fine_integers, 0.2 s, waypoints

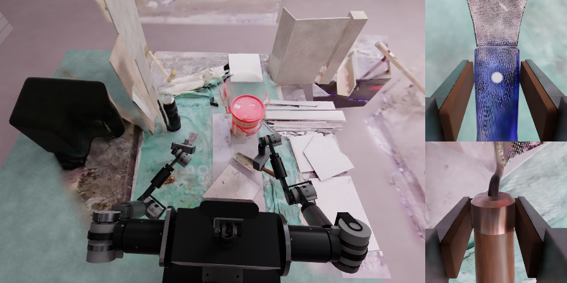R 522 -262 86, -13 -17 -98, 81 -58 -1, 24. L 669 250 89, 56 -13 -82, -23 -97 0, 30. Camera -108 30 1496, 51 3 -86, 4 -100 -1
52164,-26224,8585,27004,13897,-2918,2444,66939,25033,8902,29126,-3383,9190,3037

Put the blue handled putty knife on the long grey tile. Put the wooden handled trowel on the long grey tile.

55248,-25040,7597,26258,14969,-2907,0,67628,23817,9173,28900,-4114,9116,0
